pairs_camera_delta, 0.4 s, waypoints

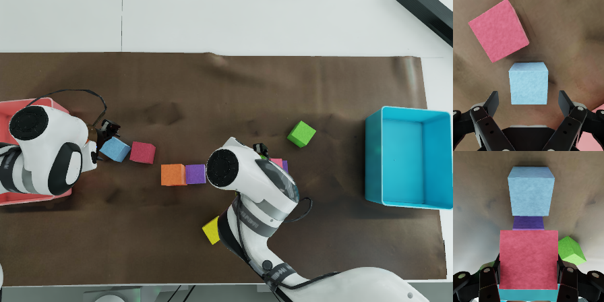R 128 57 763, 40 9 91, -7 -99 13, 61. L -375 -14 805, -3 12 99, -56 82 -12, 87. Camera 899, 3 -13 -99

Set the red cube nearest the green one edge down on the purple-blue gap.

R: position x=-3 y=+2 z=+25 rotation rx=-0.3 ry=-0.1 rz=+0.2 grip=-40 | L: position x=-1 y=+7 z=+33 rotation rx=+0.0 ry=-0.1 rz=+0.0 grip=+1
